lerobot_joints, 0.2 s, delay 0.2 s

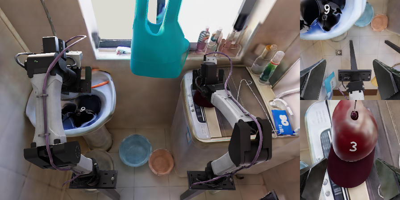R joints 8 87 65 -12 25 0, 430 -280 970, 80 -31 -51, -22 -95 24, 87. L joints 10 85 109 -87 5 9, 273 309 1093, 48 0 -88, -1 -100 0, 87. Camera -160 24 1664, 57 -1 -82, 1 -100 1
{"right_j1.pos": 8.4, "right_j2.pos": 87.4, "right_j3.pos": 64.8, "right_j4.pos": -12.0, "right_j5.pos": 25.0, "right_j6.pos": 0.2, "right_grip.pos": 100, "left_j1.pos": 10.2, "left_j2.pos": 84.6, "left_j3.pos": 109.3, "left_j4.pos": -86.6, "left_j5.pos": 5.0, "left_j6.pos": 9.2, "left_grip.pos": 100}

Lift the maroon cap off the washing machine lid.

{"right_j1.pos": 7.1, "right_j2.pos": 95.3, "right_j3.pos": 69.6, "right_j4.pos": -10.4, "right_j5.pos": 27.9, "right_j6.pos": 1.9, "right_grip.pos": 100, "left_j1.pos": 10.2, "left_j2.pos": 84.6, "left_j3.pos": 109.3, "left_j4.pos": -86.6, "left_j5.pos": 5.0, "left_j6.pos": 9.2, "left_grip.pos": 100}
